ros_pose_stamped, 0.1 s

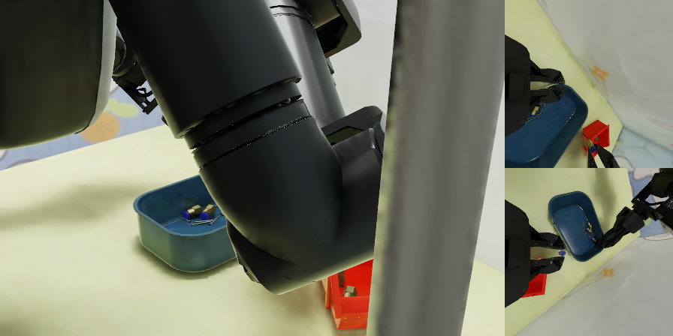R 344 -59 123, 35 43 -83, 86 -49 12, 16. L 416 117 59, 46 -55 -70, -71 -70 8, 6. Camera -210 -628 498, 60 69 -41, 76 -65 0
right_pose: {position: {x: 0.3436, y: -0.0592, z: 0.1226}, orientation: {x: -0.819, y: -0.495, z: -0.273, w: 0.094}}
right_gripper: {position: 0.0163}
left_pose: {position: {x: 0.4163, y: 0.1170, z: 0.0589}, orientation: {x: 0.855, y: -0.343, z: 0.342, w: 0.184}}
left_gripper: {position: 0.0063}

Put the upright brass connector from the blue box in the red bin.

right_pose: {position: {x: 0.3464, y: -0.1312, z: 0.1150}, orientation: {x: -0.855, y: -0.430, z: -0.285, w: 0.040}}
right_gripper: {position: 0.0000}
left_pose: {position: {x: 0.4165, y: 0.1168, z: 0.0592}, orientation: {x: 0.855, y: -0.343, z: 0.342, w: 0.184}}
left_gripper: {position: 0.0013}
